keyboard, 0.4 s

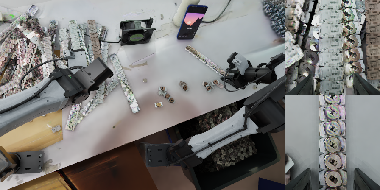R 482 741 260, -39 88 28, 58 0 81, 49. L -106 689 203, -11 88 46, 97 0 23, 46. Camera 756, 15 97 21, 99 -16 0

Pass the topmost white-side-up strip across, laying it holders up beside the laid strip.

R> f1 s1 L> f7 w1
